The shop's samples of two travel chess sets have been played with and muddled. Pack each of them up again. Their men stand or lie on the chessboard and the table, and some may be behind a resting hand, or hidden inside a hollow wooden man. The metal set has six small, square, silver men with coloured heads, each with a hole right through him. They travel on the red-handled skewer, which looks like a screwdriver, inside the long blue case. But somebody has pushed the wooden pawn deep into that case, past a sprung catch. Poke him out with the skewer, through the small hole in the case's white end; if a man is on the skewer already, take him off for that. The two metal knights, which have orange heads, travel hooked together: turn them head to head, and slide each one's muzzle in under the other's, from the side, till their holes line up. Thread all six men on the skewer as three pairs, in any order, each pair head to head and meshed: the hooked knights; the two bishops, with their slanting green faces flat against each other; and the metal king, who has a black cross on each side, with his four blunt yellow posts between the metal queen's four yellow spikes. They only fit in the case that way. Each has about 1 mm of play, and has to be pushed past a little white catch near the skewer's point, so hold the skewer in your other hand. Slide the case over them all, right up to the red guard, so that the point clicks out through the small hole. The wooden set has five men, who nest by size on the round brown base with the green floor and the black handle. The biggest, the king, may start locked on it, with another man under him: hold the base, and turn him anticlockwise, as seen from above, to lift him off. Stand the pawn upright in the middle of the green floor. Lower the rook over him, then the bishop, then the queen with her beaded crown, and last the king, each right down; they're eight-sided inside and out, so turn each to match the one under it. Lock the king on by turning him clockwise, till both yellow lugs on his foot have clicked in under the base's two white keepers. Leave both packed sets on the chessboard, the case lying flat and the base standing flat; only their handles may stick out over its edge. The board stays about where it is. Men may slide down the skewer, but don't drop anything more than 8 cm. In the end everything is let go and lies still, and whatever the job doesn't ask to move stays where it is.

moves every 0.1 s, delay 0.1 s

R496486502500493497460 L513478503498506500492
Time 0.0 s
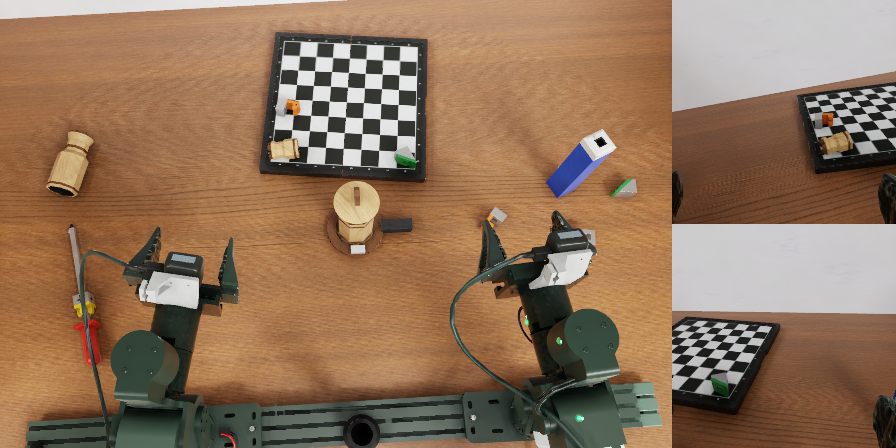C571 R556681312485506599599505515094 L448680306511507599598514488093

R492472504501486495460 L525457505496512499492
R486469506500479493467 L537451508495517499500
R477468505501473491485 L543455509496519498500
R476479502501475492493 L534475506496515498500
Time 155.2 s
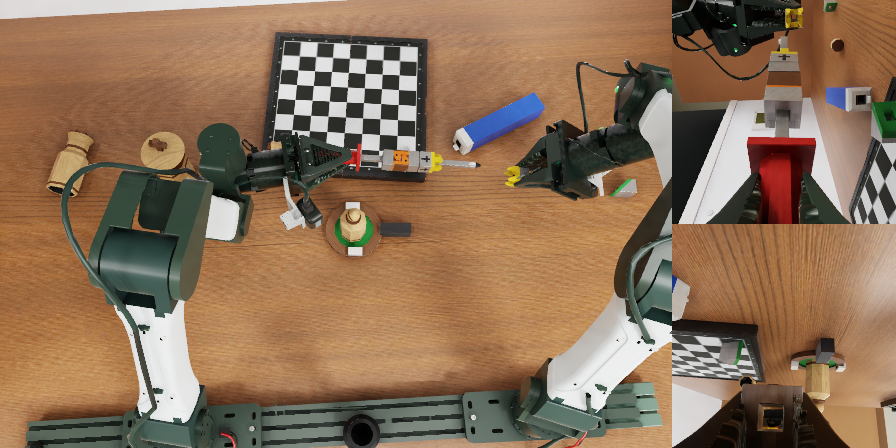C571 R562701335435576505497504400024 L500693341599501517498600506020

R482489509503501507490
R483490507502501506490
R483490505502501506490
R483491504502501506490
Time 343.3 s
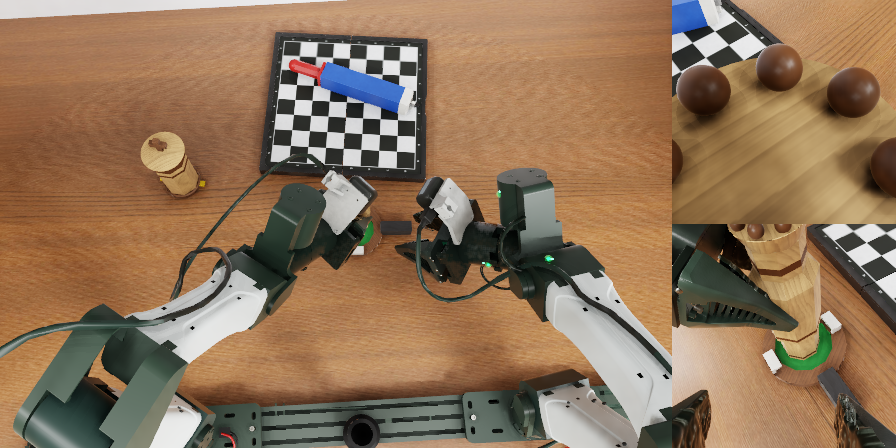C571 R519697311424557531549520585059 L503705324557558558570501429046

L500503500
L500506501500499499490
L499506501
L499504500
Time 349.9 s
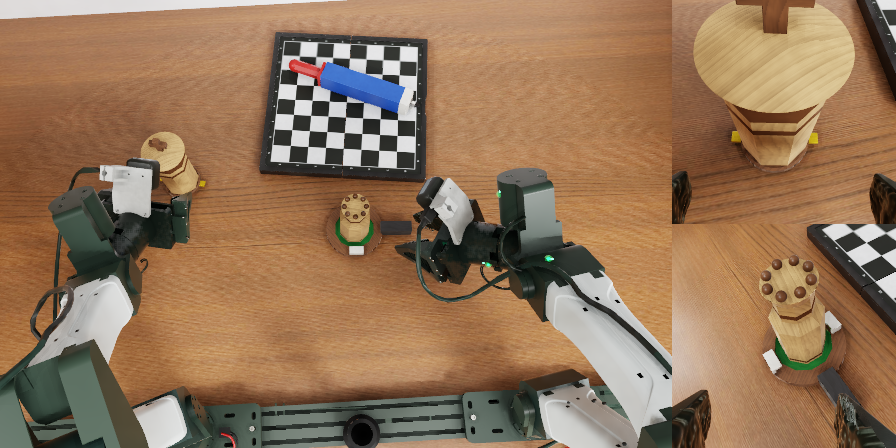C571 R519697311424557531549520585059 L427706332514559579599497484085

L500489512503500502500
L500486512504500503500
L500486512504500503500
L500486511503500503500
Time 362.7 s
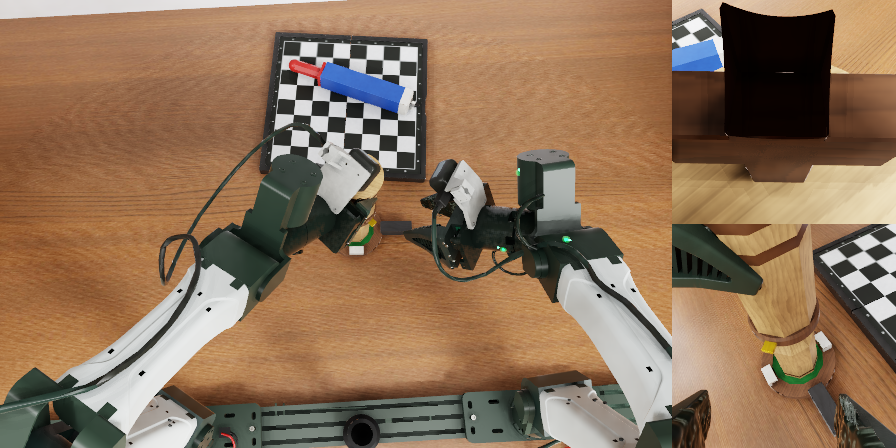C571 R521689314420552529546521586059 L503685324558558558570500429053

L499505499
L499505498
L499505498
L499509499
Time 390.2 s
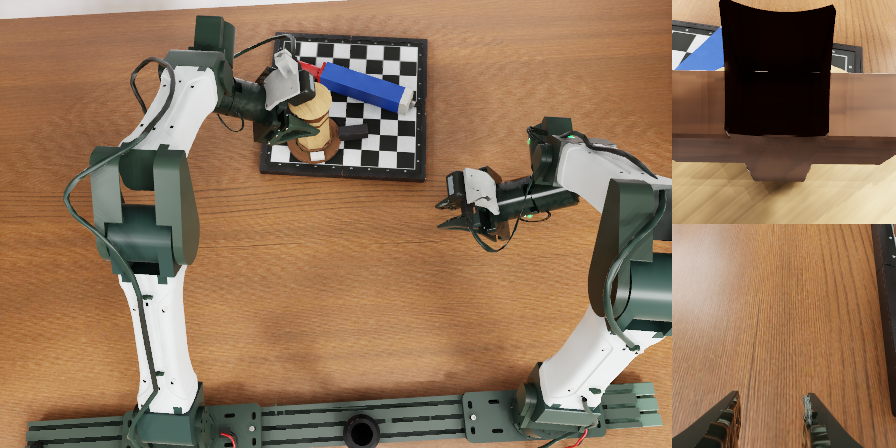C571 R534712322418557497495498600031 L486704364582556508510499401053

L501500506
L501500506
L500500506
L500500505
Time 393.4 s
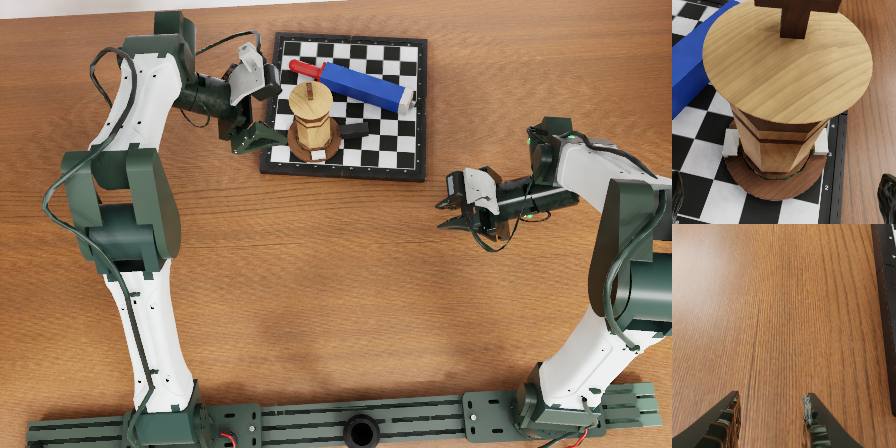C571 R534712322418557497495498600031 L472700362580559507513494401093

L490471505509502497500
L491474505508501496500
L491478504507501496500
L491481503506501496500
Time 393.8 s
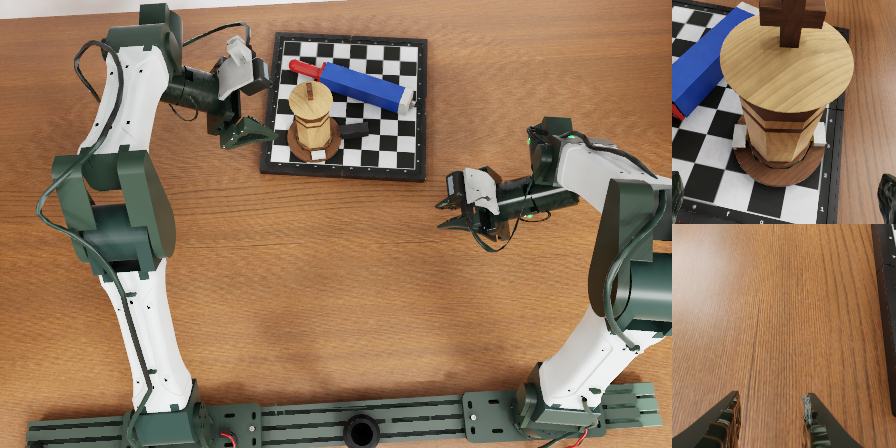C571 R534712322418557497495498600031 L469696362580559507512495401093

L493482504507501496500
L496485505506501496500
L498487504505500496500
L500487505505500496500
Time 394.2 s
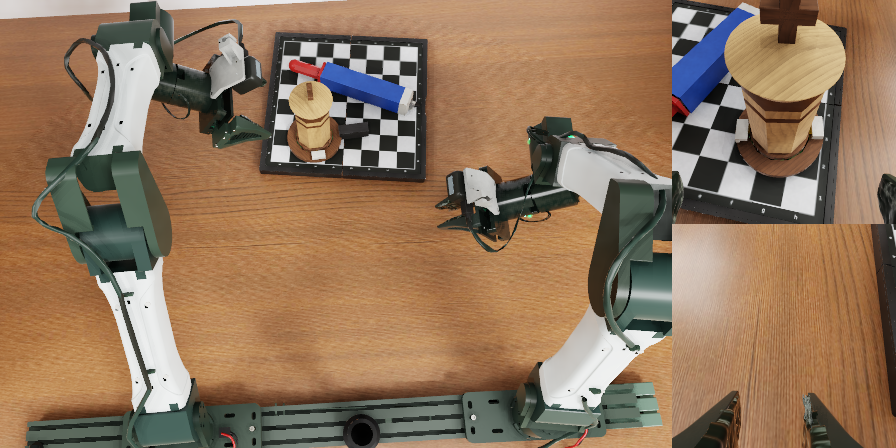C571 R534712322418557497495498600031 L468695362580559507511497401093

L500487504505500496500
L500487503505500496500
L500488503504500496500
L500489503504500497500
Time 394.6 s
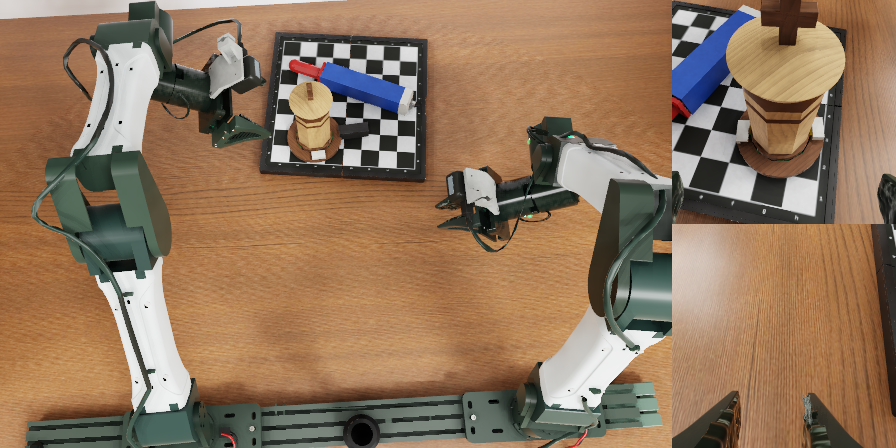C571 R534712322418557497495498600031 L467694362581558508511497401093

L501490502503500498500
L501492502
L501493501
L500494501
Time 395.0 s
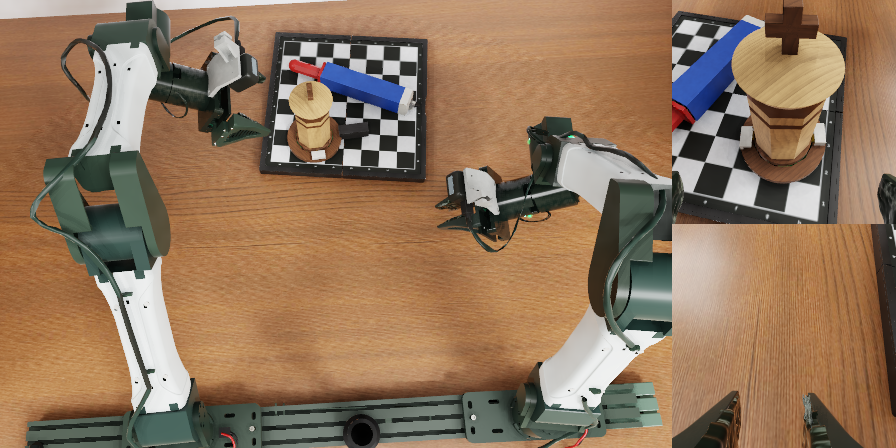C571 R534712322418557497495498600031 L468693363583556509511498401093

L500495500
L500495500
L500496500
L500496500
L500496500
L500498500
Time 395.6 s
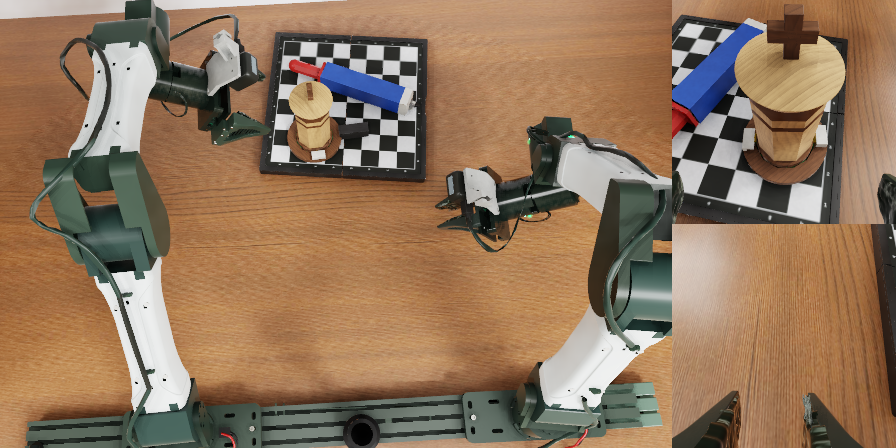C571 R534712322418557497495498600031 L468692363583556509511499401093

hold
hold
hold
hold
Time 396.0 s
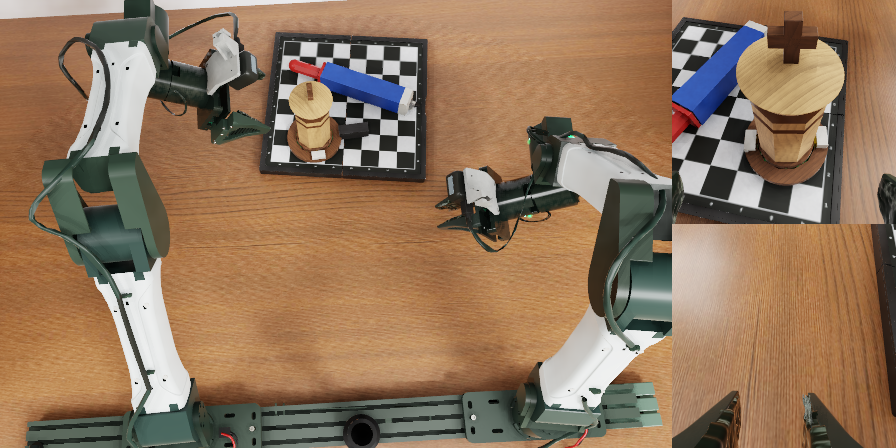C571 R534712322418557497495498600031 L468692363583556509511500401093

hold
hold
hold
hold
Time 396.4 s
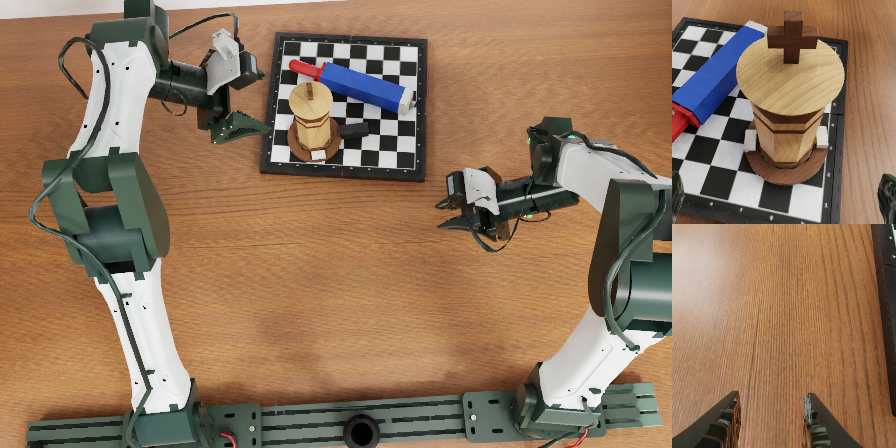C571 R534712322418557497495498600031 L468692363583556509511500401093

hold
hold
hold
hold
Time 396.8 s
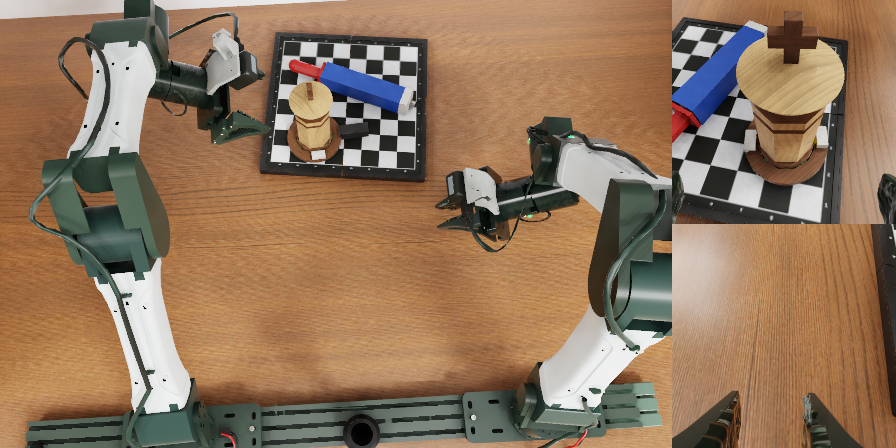C571 R534712322418557497495498600031 L468692363583556509511500401093

hold
hold
hold
hold
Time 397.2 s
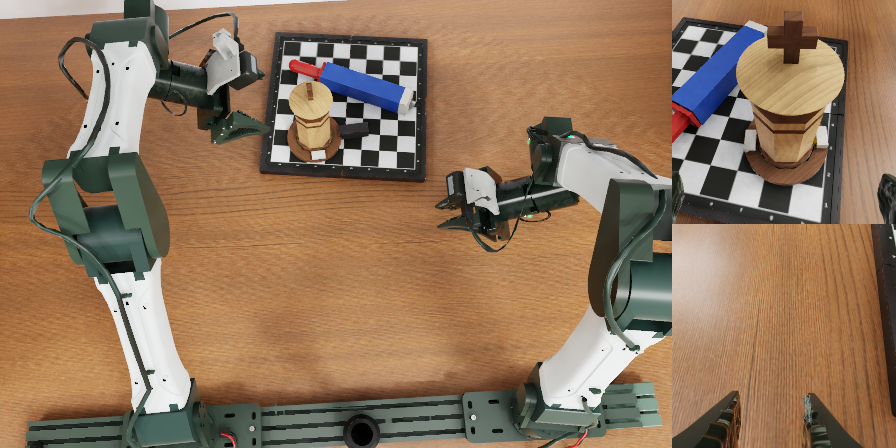C571 R534712322418557497495498600031 L468692363583556509511500401093

done
